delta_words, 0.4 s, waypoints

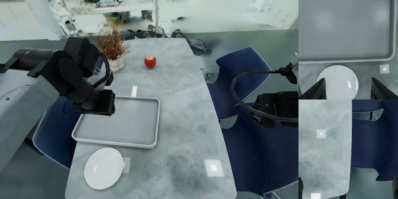R 285 297 192, 1 88 48, 100 1 -3, 98. L -163 365 271, 5 94 33, 99 -1 -14, 50. Camera 616, -4 77 64, 100 5 0

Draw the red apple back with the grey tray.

L right 131 down 108 away 61 tipnear 8 ccw 1 tipleft 2 close 10
